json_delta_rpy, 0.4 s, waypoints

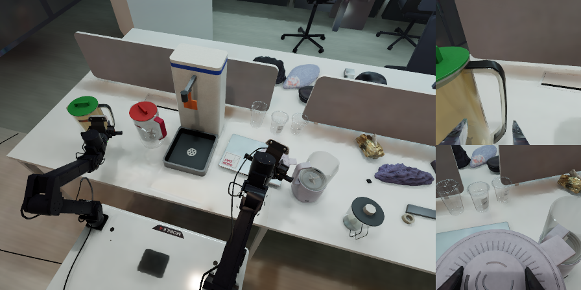R 292 -365 363, 87 -27 -40, -31 -95 -3, 50. L 377 414 225, 90 43 -10, 41 -90 -14, 36. Camera -210 -290 1056, 58 15 -80, 27 -96 1

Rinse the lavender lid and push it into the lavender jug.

{"right": {"position": {"x": -1.5, "y": -49.1, "z": -12.0}, "rotation": {"roll": 0.8, "pitch": 3.6, "yaw": -3.2}, "grip": 0.07}, "left": {"position": {"x": 0.0, "y": 0.0, "z": 0.1}, "rotation": {"roll": 0.0, "pitch": 0.1, "yaw": -0.1}}}
